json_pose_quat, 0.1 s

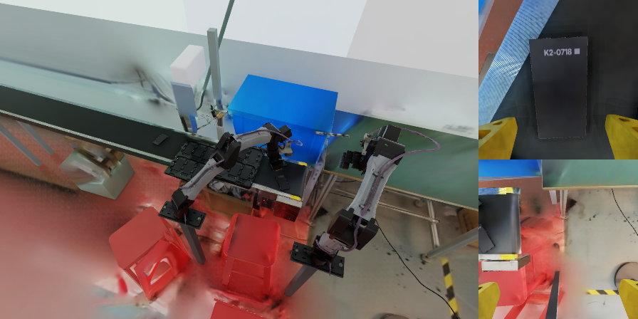R 271 -353 308, 45 2 -89, 0 -100 -2, 94. L 419 -27 29, 9 -16 -98, -83 -56 1, 72. Camera -375 -95 1023, 59 20 -78, 32 -95 0
{"right": {"position": [0.271, -0.353, 0.308], "rotation": [0.008, -0.973, 0.000, -0.230], "gripper": 0.094}, "left": {"position": [0.419, -0.027, 0.029], "rotation": [0.051, 0.880, -0.465, 0.080], "gripper": 0.072}}

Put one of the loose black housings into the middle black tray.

{"left": {"position": [0.422, -0.032, 0.012], "rotation": [0.045, 0.882, -0.462, 0.083]}}
